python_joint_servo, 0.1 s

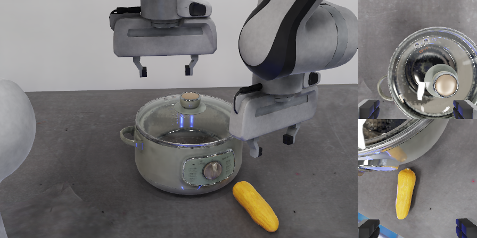R joints 22 -19 10 -172 12 145 35, 237 -163 141, -16 -2 -99, 50 -86 -6, 78. L joints -12 -10 -25 -143 -7 133 13, 360 35 251, -2 -1 -100, 0 -100 1, 78. Camera -318 59 506, 88 -7 -48, -7 -100 0
right.servo_j([0.381, -0.329, 0.166, -3.009, 0.204, 2.528, 0.618])
right.gripper.move(0.078)
left.servo_j([-0.207, -0.180, -0.434, -2.498, -0.121, 2.323, 0.233])
left.gripper.move(0.078)

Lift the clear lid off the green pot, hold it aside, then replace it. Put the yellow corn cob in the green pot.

right.servo_j([0.413, -0.266, 0.182, -3.006, 0.229, 2.579, 0.615])
left.servo_j([-0.210, -0.125, -0.464, -2.457, -0.076, 2.339, 0.167])
